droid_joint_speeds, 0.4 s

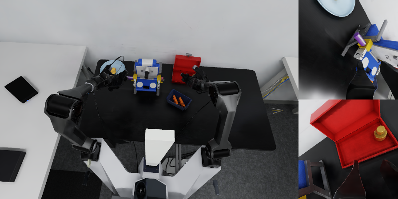R joints 11 121 -60 23 -11 20, 478 -223 100, 69 4 -72, -39 -82 -42, 41. L joints -12 94 -48 -46 15 -15, 381 173 194, 55 -32 -77, 47 -64 60, 37. Camera -150 14 988, 46 1 -89, 5 -100 2

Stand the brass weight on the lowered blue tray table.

[-0.15, 0.14, 0.08, -0.45, -0.40, -0.32, 0.54, -0.22, -0.25, 0.31, 0.00, -0.45, 0.47, 0.61]
